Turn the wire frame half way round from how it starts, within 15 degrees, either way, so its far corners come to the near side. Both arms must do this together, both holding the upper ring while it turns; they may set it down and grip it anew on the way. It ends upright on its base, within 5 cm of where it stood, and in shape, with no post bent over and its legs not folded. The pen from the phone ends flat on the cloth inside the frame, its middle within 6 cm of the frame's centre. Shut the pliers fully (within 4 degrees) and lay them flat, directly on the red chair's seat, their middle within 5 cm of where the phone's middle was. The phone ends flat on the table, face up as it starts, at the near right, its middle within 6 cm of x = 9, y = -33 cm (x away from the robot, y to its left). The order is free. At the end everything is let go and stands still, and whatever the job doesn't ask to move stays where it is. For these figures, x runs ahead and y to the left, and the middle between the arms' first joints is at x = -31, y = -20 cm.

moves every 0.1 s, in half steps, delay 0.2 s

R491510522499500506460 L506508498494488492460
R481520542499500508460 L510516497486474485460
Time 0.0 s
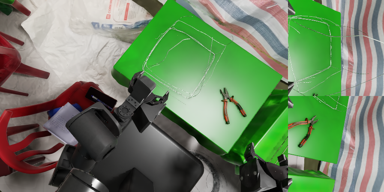C585 R612662223529559575593500464105e567655118 L516659280553556563577499436105e446657191

R474522559498498511460 L515524494483470480460
R471524564498498514462 L515524494483470480461e521498464
R473520568498500514476e512514566 L514526492483472480474
R472520566498500514486e513510565 L508528497481472482486
R478520564497498512500 L512528493481470482500e486492481
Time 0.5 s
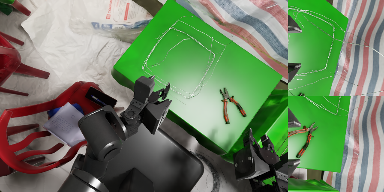C585 R605668236523563574593509464044e567658130 L519663280545556569589479459044e454657183

R476522565495498514500 L514528492481472482500
R473520568495498516500 L516530488481474482500
R476518568495498516500 L517526490483472480500e492494486
R482520566495498516500 L517526490483472480500e491494492
R485520566492500516500 L519528488481472482500
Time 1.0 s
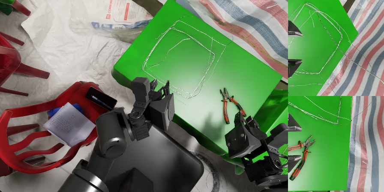C585 R598675253512570571591520465041e571659148 L522669279535560572590457492041e453656178

R482520566493500518500 L520526490481472482500
R483520568493498518500 L520526490483472480500e501500502
R482522566492498519500 L518526491483472480500e498502507
R481520569492496519500 L520524490483472480500
R481520569492498519500 L520522490484472482500
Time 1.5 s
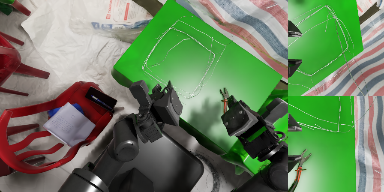C585 R594680267501575566588531463041e578656161 L525674278527565571581444520041e454656176

R481518569492498519500 L518522491484472482500e510508517
R480518567492496519500 L518524494484472482500e508510524
R482518566492498519500 L520522493484474482500
R488508541493498510500 L515514494489486488500
R491508534494498509500 L514510495490486490500e504506519
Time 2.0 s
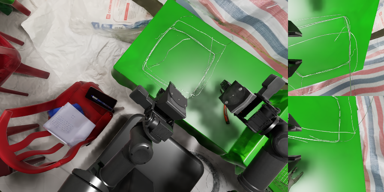C585 R589685284486579560582543462041e585650175 L528680277520571567561437548041e457657179

R489510538496498511500e533470531 L509512498492482489500e505508524
R490512537496498511500e535468531 L515512496492486489500
R498510524495498504500 L509510496492490493500
R499508518495500504500 L508506497495490494500e500506523
R496504521496500505500 L508508497495490494500e494506529
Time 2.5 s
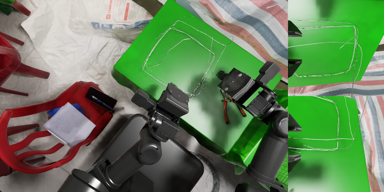C585 R587688292478580556578549461041e592642183 L530683276518575564548436561041e460658182

R494504519499500506500e527476512 L510508497495494494500
R495502516498500504500e532478509 L509506498496494495500
R502510509496498501500 L504504499495492496500e496504525
R498508511 L504504499496494495500e490506537
R500504513500500503500 L507502500498496497500
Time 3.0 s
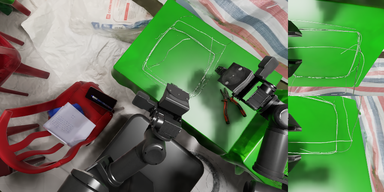C585 R585689296475580555576551461041e596638187 L531684275516577562540437567041e460659185

R497502512e517480510 L508504497498496497500
R498500507e516486505 L504500499e496502521
R504504499 Le490502523
R503504498
L503502498
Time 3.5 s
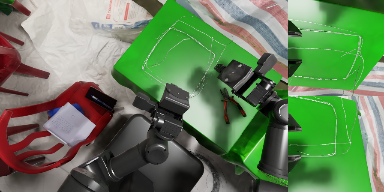C585 R584689298473579555575553461041e598635189 L532685276516577562537437568041e459660190

hold
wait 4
R496516511 L506514511
R493528518497500500500 L510528520
R488528517 L507530522e494504542
R490510513 L502516513e484502549
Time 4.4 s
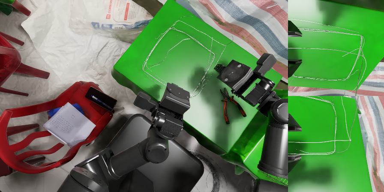C585 R585693299474580554576552460041e598634190 L533688277517577562538437568041e459660192

R493508510e508488507 L504510512
R494512512e509486508 L509512508
R499516508 L503514510e494500532
R498512507 L503510510e489498538
R494508509 L504508512
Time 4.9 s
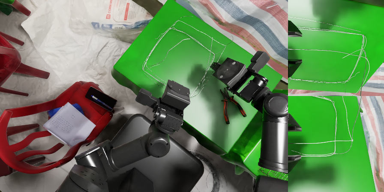C585 R583697302474580554576552460041e597631194 L534692280517577561537437569041e458660199

R492508509 L506510508
R492508509 L502510509500500500500
R493506508e505488506 L500506507e493498528
R495500506e508490504 L501502504e492498526
hold
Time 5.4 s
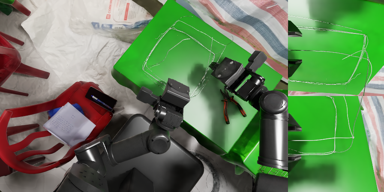C585 R581699304473580554575553460041e596629196 L534695282517577561537437569041e457660204

hold
hold
hold
R500498500500502500460 L501500502499500498460
R500500500500502500460 L500500500498500501460
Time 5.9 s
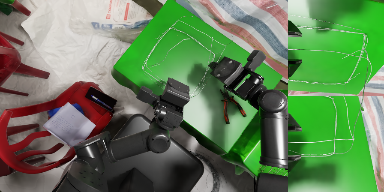C585 R582699304474580554576551460035e596628197 L535695282517577561537437569035e456660207

R498500501501500502473 L498498501500500500471
R499500498500500500493 L500498503500500500491
R499502498
hold
hold
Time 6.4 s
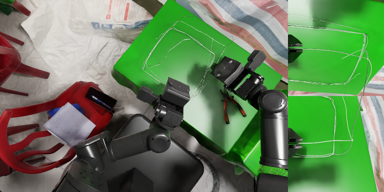C585 R582699304474580554576551460003e597628196 L535694282517577561537438569003e456660207

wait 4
R500486500501500502504 L500484500502502499504
R500470500 L500470500
R499464488501508504500 L492464506502512499500
R495466476499518508500 L481468512502522499500
R484480465500524513500 L469478518503530500500
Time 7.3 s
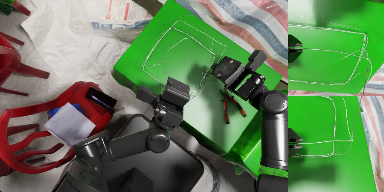C585 R582695303475580554574552457003e597631192 L534691282519578560540438568003e452658210

R479488458498528514500e502558429 L466486521501534502500
R474496455498530517500e498554427 L464492525500536500500
R472500456498528514500 L465494526500536500500
R466500458500526513500 L464496529501536502500
R466498461501528514500 L468496531501536502500
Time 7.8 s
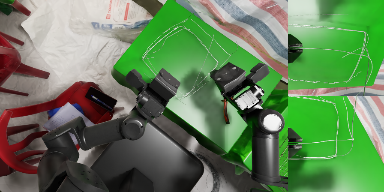C585 R577692293480579557555558439003e596644177 L526688288536578551558438553003e432648221

R461498464502528516500 L471498534501536502500
R458498467502528516500e476528448 L471500539501536502500
R455498469504528515500e480522453 L473502540500534503500
R453496470504526512500 L475502544500534503500e487454542
R451496474505526514500 L479502546501536502500
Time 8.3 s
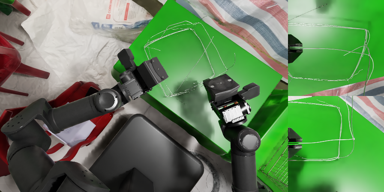C585 R569692284486577563529564428003e587653164 L520687296551578536573439530004e418632233

R446496478506526515500 L479502548501534502500
R446496481506526515500e462512476 L484500549501534504500
R445496483508526514500e470508483 L487502550500534503500
R443494490510524510500 L493502550501534502500
R442496493508524511500 L493504550501534502500
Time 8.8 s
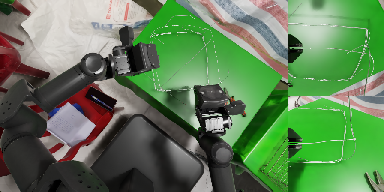C585 R559692279495572569503569428003e575658156 L516687306559579517580440504004e422624246

R440496497508524511500 L497502550500536503500
R442496499510524510500e472498516 L500502550500534503500
R442496503512524509500e507492542 L503500550500534503500
R444492509512522506500 L506498548498532501500
R461490511508510501500 L505494534500518500500
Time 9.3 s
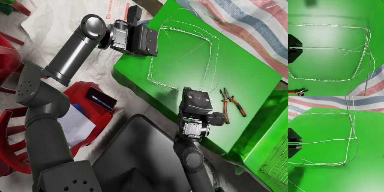C585 R546693277508567574476573437003e568658160 L516688318560580495576441474004e441620262

R470488513506506498500 L504498525501512502500
R472492513508510501500 L506506521500518503500
R480488513508504497500 L506502515500512503500
R491488514505498494500e526476548 L500506507
R493500510 L494518502500502500500
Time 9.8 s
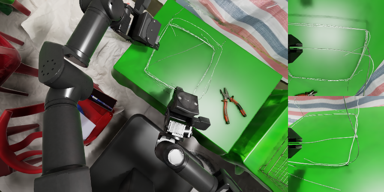C585 R540694278514564575469575442004e573654172 L519687324559580488573441464004e456613270

R496504508 L498520501
R496506505 L502518499
R496508505 L500516497
R498510504 L500516497
R498512501 L502518496
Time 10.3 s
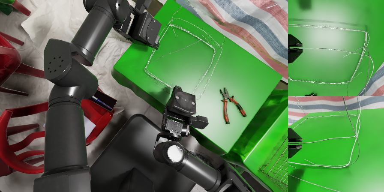C585 R539696279514563577470576443003e576651177 L518691325559580488573441464003e459612271

R497510500 L502514496
R496506498 L499508496e505492504
R496504498 L500504497e502492503
R494502499 L498504497
R494502499
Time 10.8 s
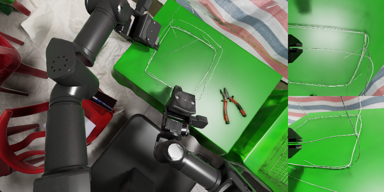C585 R540697279514562577470577443004e576651178 L518694325559580488572441464003e460612271

R496502501
hold
hold
hold
hold
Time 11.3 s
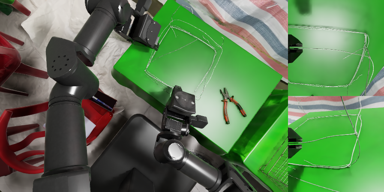C585 R540697280514563577470577443004e576650178 L518694324559580488573441464003e460612271

hold
hold
R496498498500500500538 L500498500500500500537
R498498497500500500538 L500496500500500500537
R502486489503502498528 L480484503500494500527
R506478481503502498509 L462470503500488500510
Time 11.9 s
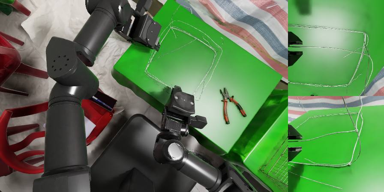C585 R538698278513564576470576442031e577650178 L518694324559580487572441464030e456613270

R506474468503502498500 L445464493499476498500
R513468460503504498500e511510474 L443464480500468497500
R510476473e501512474 L462478483500480497500
R513480463500506500500 L468486477500480497500
R525470449500508497500 L467480469504470495500
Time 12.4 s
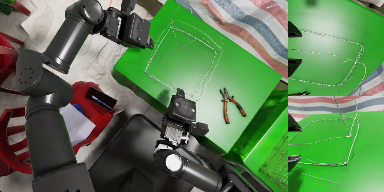C585 R539692271515562577470577444040e579651176 L506686322560580498578441478039e437614263

R518470467 L461494474503480500500
R523470470502504499500e508510474 L469496465501482502500
R536462461499508498500e504518455 L470486460503472498500
R528480467497506500500 L467494465504482502500
R534482472496506501500 L481498454504482502500
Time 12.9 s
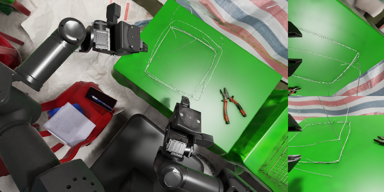C585 R545684261520562575468577445040e581652171 L498681317561577517579439496039e418608252

R550468470496508501500e524500479 L477492452504470499500
R541472482500508500500e512506473 L481498457502482503500
R550480493495508504500 L487506450502484503500
R562480496489506506500 L486500448506472501500
R556476505496506501500e516504471 L491502454501482502500
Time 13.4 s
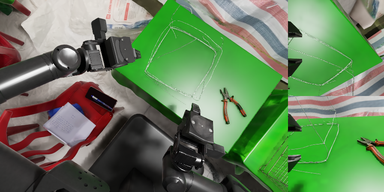C585 R552680254521568570464572441040e585654165 L494679309557576532578438509039e408589246

R553482521497502502500e507506470 L502506449500482500500
R559498526489502508500 L501500457506470501500
R554492522495504504500 L507502455501480502500
R549492536500500503500e511498494 L515506454500480500500
R549506546495496506500e512496496 L520502460506470501500
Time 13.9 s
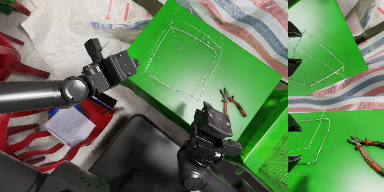C585 R565678258520573565461567437040e590653162 L493679297548575545575438524039e407584245

R548502531495502504500 L521506457500482500500
R546502535498500501500 L529508461499480498500
R544514549499494506500 L533508468504468499500
R545508537 L533510461499480496500
R546506535503498500500 L535514467498480497500
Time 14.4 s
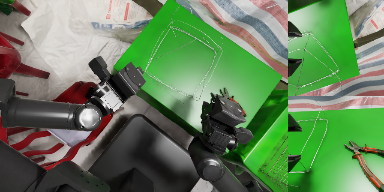C585 R573682269511578562461561431040e593652163 L500680288534574558567438540039e410606242

R540516547504492502500 L545512474502470499500
R543512538 L543516471498478497500
R543512535503496500500 L540518480496480498500
R538518541504490502500 L548514484499474498500
R545518537504494499500 L552516479498478497500
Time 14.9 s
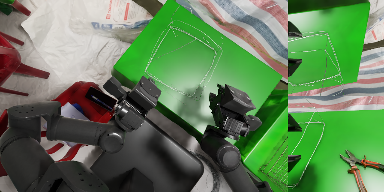C585 R579686278504577564464561429040e597650164 L510683281522574563556437554039e423635233

R543518538507496500500 L551518485494478499500
R537518540507492500500 L553516488494476499500e593572451
R539518533504494499500 L556514488495478496500e587564440
R532508523 L528514494494486499500
R526506518504498499500 L520510500494490502500
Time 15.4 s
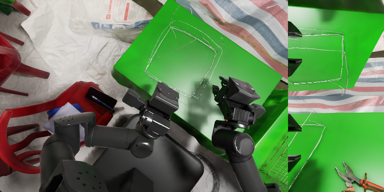C585 R586691287498574567469563429040e599648166 L525686276513577562543439567039e443652224

R520506520506496501500 L523506500494488502500e547526455
R522508516504498499500 L527504500496490501500e551528437
R522504513503498498500 L513510500496490501500
R518502511 L508508501496492501500
R518500511503500498500 L508504501496494501500e527510465
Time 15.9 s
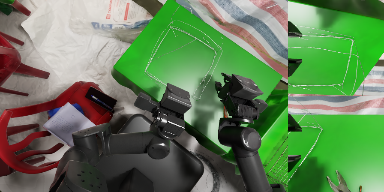C585 R588694290494572569471565430040e600647167 L531688275509580559538442572039e454658215

R517500510 L507506500497494500500
R514502509503500498500e515490506 L506508501498494501500
R516500511503498498500e515488506 L507506500497496502500
R516500508 L507504500e523504478
R514498505
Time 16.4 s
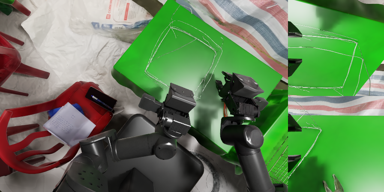C585 R589695292493571570472566430040e601646168 L534688274507582557536444575039e460660209

R510496503 L496504501
R508494504 L494502502
R508494504 L494502502
R508496504 L496502501
R507498502 L497502502
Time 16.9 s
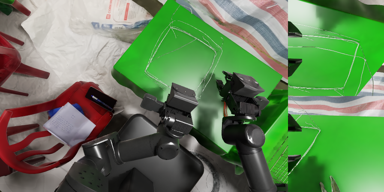C585 R590695292494571570473566430040e602645169 L535688274507582557535445576039e462661207

R506498501 L497502502
R503498500
hold
R502496503e500500500
R503488510505496496500e500498503
R501476522510490493500e500496507
R499468533512484489500e500494513
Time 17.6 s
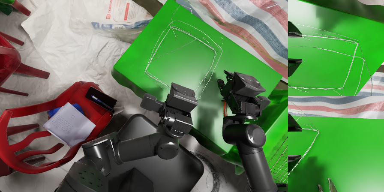C585 R591694293494570571474568431040e602645169 L534688274506582557535445576039e462661207

R500460540514482485500e499492518
R497452542514478482500e498490521
R494452542514474479500e498488524
R493456540512472476500e499488526
R491462534511470474500e499486528
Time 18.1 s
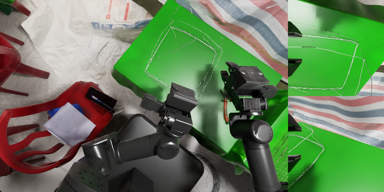C585 R590684303490562578498578437040e602643173 L534688274506582557535445576039e462661207

R487468530508466474500e499484528
R488478521505466474500e499484528
R490488513502468473500e499484528
R488500504498466474500e498484527
R488510497495466476500e498482527
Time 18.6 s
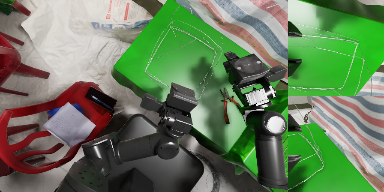C585 R587678308482561577536577448040e602639180 L534688274506582557535445576039e462661207

R492514489492470479500e498482527
R497520482489472478500e497484522
R496522478488474481500e497484522
R499522476489476486500e499486518
R499522476489480488500e498488517
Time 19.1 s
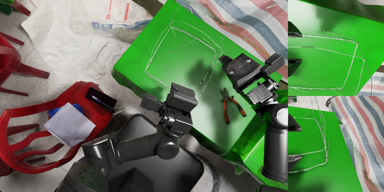C585 R585683304475572565565562456040e602635185 L534688274506582557535445576039e462661207

R500518477488484491500e498490514
R498512484491488494500e498492511
R498506491495494496500e498496507
Re498500501
hold
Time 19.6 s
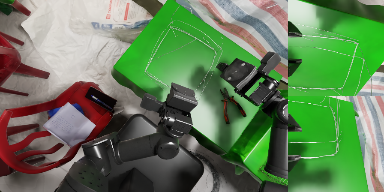C585 R586687299473579556575553461040e601633189 L534688274506582557535445576039e462661207

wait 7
R491512512 L502516509
R486524521 L502530516
R487526522500502500500 L500532517
R495514514 L501514512
R497512510e506486508 L503510510
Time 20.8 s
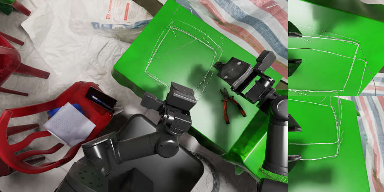C585 R583691302473579556575553461040e600631191 L534693276506582557536445576039e462661207

R498512511e507484510 L504512512
R503516508 L502512513
R503514508 L503510510
R499512508 L503508510
R499510508 L503508508
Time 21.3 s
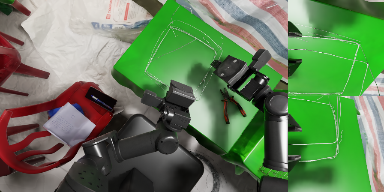C585 R582694304473579556575553460040e598628195 L535697279506582557536445576039e463660208

R499510508 L504508509
R499508508 L503506508e502498519
R501504504e508490504 L501502504e499498518
Re512492499 L504498502
R509502498 L504498499
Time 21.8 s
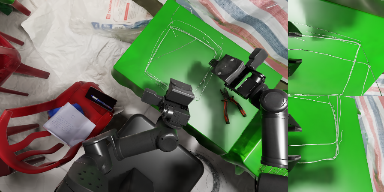C585 R580696306472578556574555460040e597627197 L534699281506582557535445576039e463660210

R507500500
R506498501
R506498501
R506498501
hold
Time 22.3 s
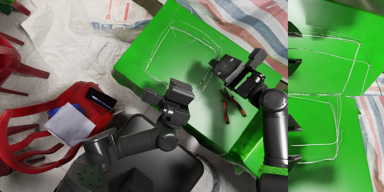C585 R581696306473579555575553460040e598626197 L535699281506582557536445576039e463660211

hold
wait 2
R500502500500500500460 L500500500500498500461
R500500500500500500460 L500500500500498500461
R500500500500500500473 L500500500500500500473
R500500500500500500493 L498500501500500500492
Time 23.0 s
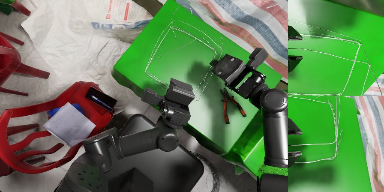C585 R582696306473579556575553460008e598626197 L535698280506582557535445576008e463660211

hold
hold
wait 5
R500486500500500500504 L500484500500500500504
R500470500 L500470500501502502500
R496466488501510504500 L489466508503512500500
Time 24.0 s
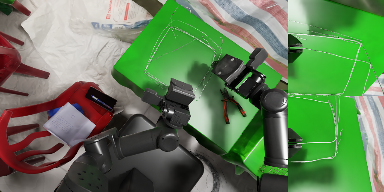C585 R581695305473579555575553460003e599627195 L535698280506583556535446576004e461660212

R491472474497518510500 L475470514503524500500
R480486460496522515500e515552436 L462480519503532500500
R475492456495526516500e509554431 L460488523503536498500
R470500453496526515500 L458492527502536499500
R464502455498526517500 L456496528503536500500e405452526
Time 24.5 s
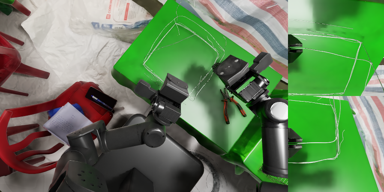C585 R579689300477579557563557447003e600636185 L528692285518581555551444566004e446655218

R461504457499526518500 L461496531504536499500e412446526
R455502459500526520500 L462498536503536500500
R451502461502526519500e475538444 L465496541503536500500
R449500465503526518500e476532448 L467496542503536500500
R444502465502524516500 L468500544503536500500
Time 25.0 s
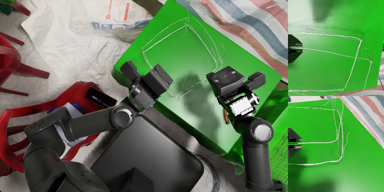C585 R571688290481575563535565433003e593649170 L519691294539580546570442541004e423638229

R441504467502524516500 L470502547503536500500
R438502474505524516500 L473502550503536500500
R438500477508522517500e460520470 L477500552503536500500
R436500481508522517500e465516476 L481502554503536500500e513480538
R432500483508522514500 L485502554502534499500e526494538
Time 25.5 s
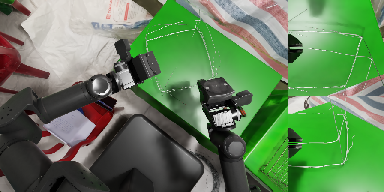C585 R561689284488571569512570430003e584655161 L513691304552579533579441517004e417625239

R432498489510522513500 L488504554502534499500
R430498490511522514500e448510494 L492504556502536499500
R431498494511522514500e455504503 L496504555502536499500
R432498499510520510500 L501502554500534500500
R431496504512520509500 L505500554500534500500
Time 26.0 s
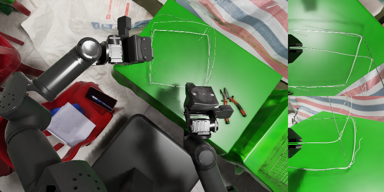C585 R547689282499563577487577437003e573657160 L512691318562577513578439485004e428622253

R432498506512520509500 L510500550500532500500
R452496506507510502500e523482560 L507500532500518500500
R464488512506504498500 L506500525500514500500
R465492513508508501500 L507506522499520498500
R474490512508504497500 L506504518498512501500
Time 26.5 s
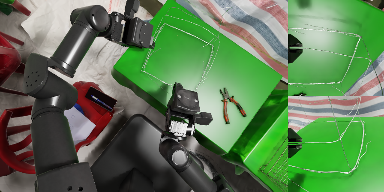C585 R537690282507559580472578444003e572655169 L513691326565576500572438469004e445618265

R486492511505498494500e532460563 L500510507
R490498510504498495500 L498520501500502503500
R490504507 L500522500
R491506504 L502518499
R492508503 L500516497
